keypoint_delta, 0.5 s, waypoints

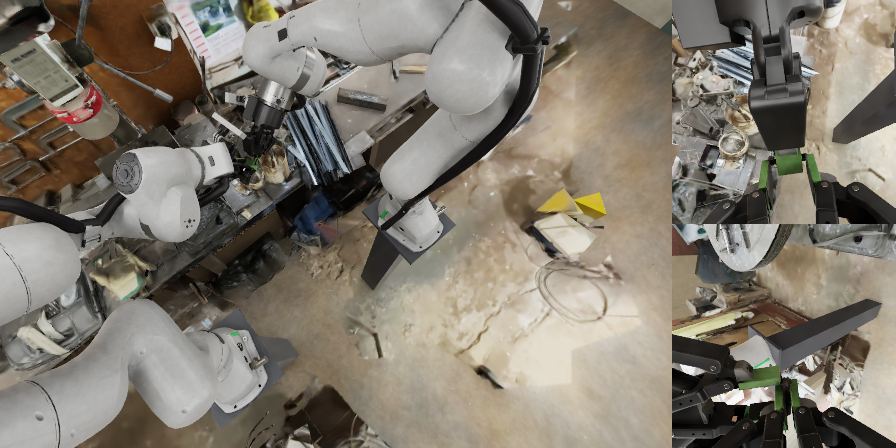R -229 744 452, -42 62 -66, 34 79 52, 8. L -237 737 442, 33 79 52, 85 0 -53, 35. Camera 1179, 0 94 35, 100 0 0

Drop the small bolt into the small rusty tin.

R500500500503505505498493497 L489488482514501491485500510
